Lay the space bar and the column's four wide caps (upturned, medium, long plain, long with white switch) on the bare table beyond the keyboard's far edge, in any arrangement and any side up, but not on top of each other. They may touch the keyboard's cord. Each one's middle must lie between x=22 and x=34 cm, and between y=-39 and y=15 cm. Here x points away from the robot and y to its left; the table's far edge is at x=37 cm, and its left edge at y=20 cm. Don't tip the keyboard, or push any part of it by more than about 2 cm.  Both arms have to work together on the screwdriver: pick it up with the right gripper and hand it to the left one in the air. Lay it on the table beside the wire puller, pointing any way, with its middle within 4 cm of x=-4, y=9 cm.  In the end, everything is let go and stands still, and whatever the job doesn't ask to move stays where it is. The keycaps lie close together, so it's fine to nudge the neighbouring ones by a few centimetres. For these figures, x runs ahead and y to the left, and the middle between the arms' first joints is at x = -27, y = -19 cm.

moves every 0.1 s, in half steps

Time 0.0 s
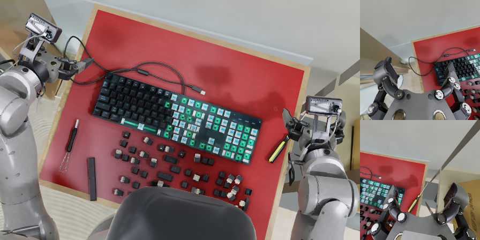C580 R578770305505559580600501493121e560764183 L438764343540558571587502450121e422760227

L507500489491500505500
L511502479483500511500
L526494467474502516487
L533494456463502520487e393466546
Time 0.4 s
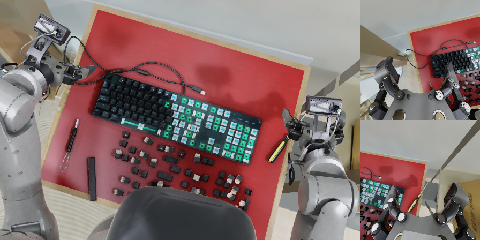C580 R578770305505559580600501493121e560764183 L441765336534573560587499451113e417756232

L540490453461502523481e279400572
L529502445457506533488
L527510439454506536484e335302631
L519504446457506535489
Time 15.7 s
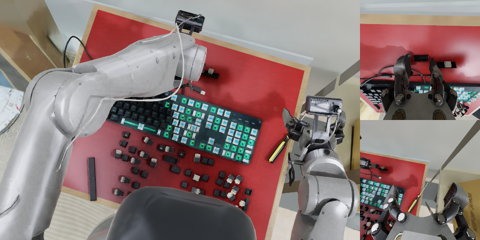C580 R578770305505559580600501493121e560764183 L507805342506597525596500474043e455688291

L500456500
L499430479
L499418451
L498446413501502497500
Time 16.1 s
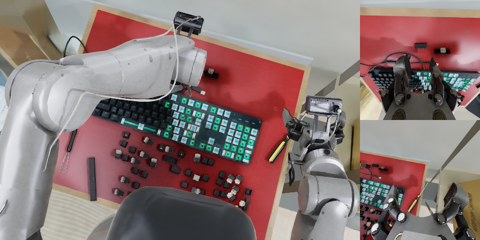C580 R578770305505559580600501493121e560764183 L505793335506596526597501474043e450678291

L496476391505504496500e441472507
L491496371501504496494e443494508
L497498369498502494494
L491498371499502498493
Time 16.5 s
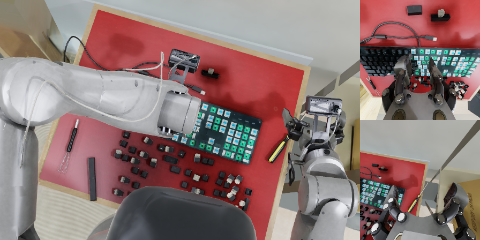C580 R578770305505559580600501493121e560764183 L503791311508595530596501473038e441675292

L494498372501504497500
L491502371
L490504369499504498500e523510500
L491514378501504497500e547510495
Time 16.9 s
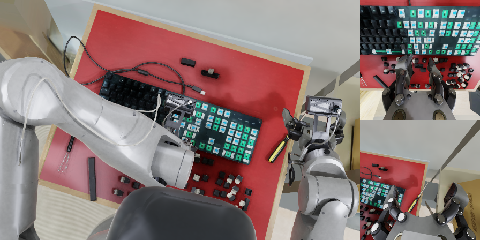C580 R578770305505559580600501493121e560764183 L501792286510594532596499472035e442679293

L488522387
L490526414
L494524436500502500500e548514491
L497512469e535498491
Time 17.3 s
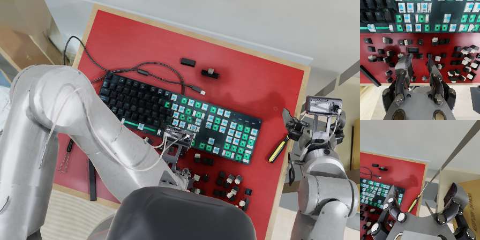C580 R578770305505559580600501493121e560764183 L500797271511594532596499470035e451683292

L494502489
L499498504
hold
hold
L496516501
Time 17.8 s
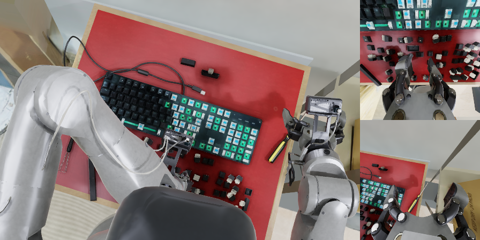C580 R578770305505559580600501493121e560764183 L500797270511594533595500470035e452683291

L494536500
L494542496
L497538497
L500522500e518508496
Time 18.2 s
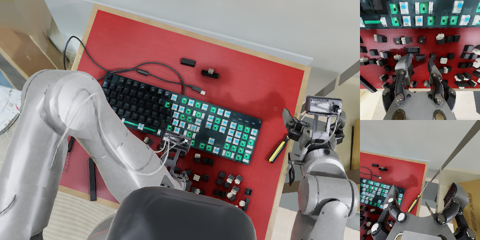C580 R578770305505559580600501493121e560764183 L499804270511594533595500470035e454688291

L499512498e515496494
L501502502500500500465
L499500503500498500465
L499498503500498500479
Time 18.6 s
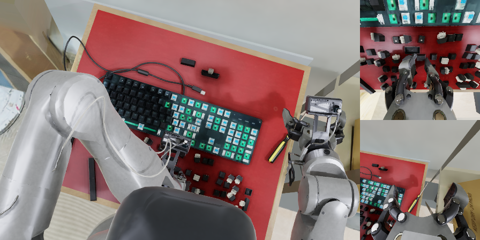C580 R578770305505559580600501493121e560764183 L499805270510594532595500470018e456688291

L501498502500500500483
L501500502500500500483
L501500502500500500483
L501480502
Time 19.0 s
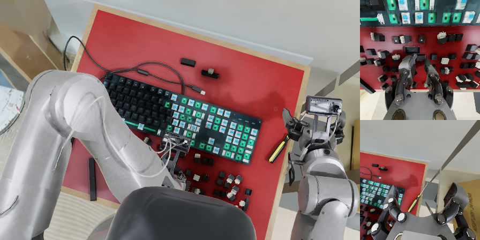C580 R578770305505559580600501493121e560764183 L498805270510594532595500470018e455687291

L501462502
L503454503
L503456503
L503472503
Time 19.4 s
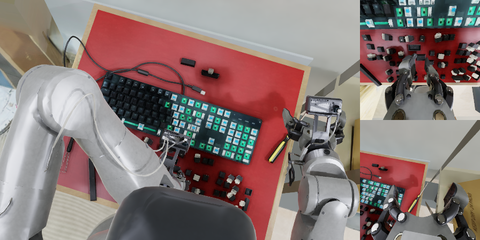C580 R578770305505559580600501493121e560764183 L498797270510594532595500470018e453681291

L503488503
hold
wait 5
L499488520
L497478539
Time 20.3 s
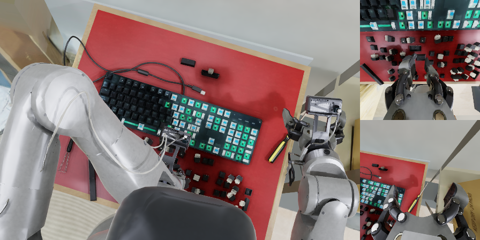C580 R578770305505559580600501493121e560764183 L498795272510594532595500470018e451678291

L500472581
L497474608502496499490e462444495
L493484632504494499490e468450495
L493492637
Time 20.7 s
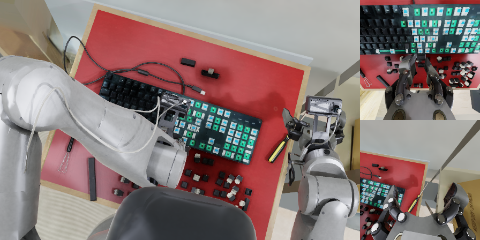C580 R578770305505559580600501493121e560764183 L498791292511595531596499470018e444670291

L489498638
L488498636504496501490
L488498636503496501490
L490498636
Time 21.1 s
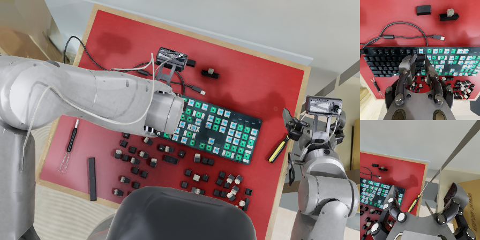C580 R578770305505559580600501493121e560764183 L497791319510595531596499472018e442668291

L489498638504496501490e495526508
L489502632e498538511
L492522612
L492536599
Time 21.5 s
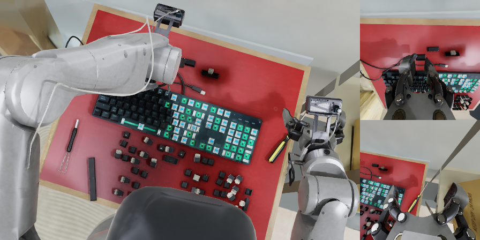C580 R578770305505559580600501493121e560764183 L495792344510594533596499473018e443675292

L493556550
L493562515
L498556494
L497542497e499542503
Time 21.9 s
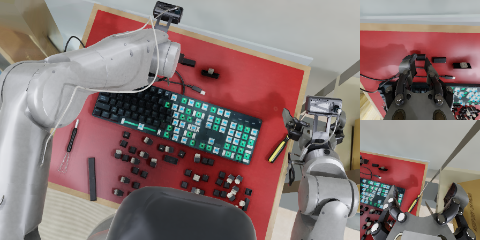C580 R578770305505559580600501493121e560764183 L495802349509594533596500473018e446684293

L500524500e494528502
L499514498
L500506500500498500514
L498504501500498500514
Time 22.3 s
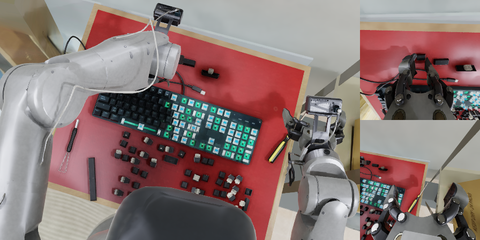C580 R578770305505559580600501493121e560764183 L494805348509594533597500474023e445687293

L500502500500500500511
hold
hold
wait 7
L500480500
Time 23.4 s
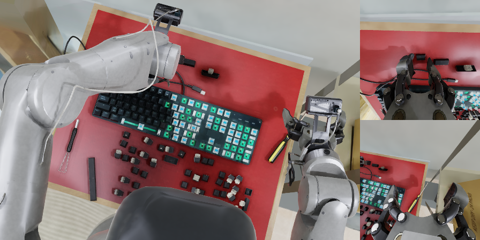C580 R578770305505559580600501493121e560764183 L494804348509594533597500474030e444686293

L500458500
L501432478
L504418452
L509446414
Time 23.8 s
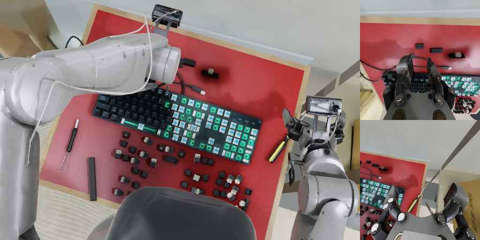C580 R578770305505559580600501493121e560764183 L494793341508594534597500474030e440677293

L509476390499504498500e452478498
L506498370497504499506e454500502
L509498373497502499506
L509500369496504499506
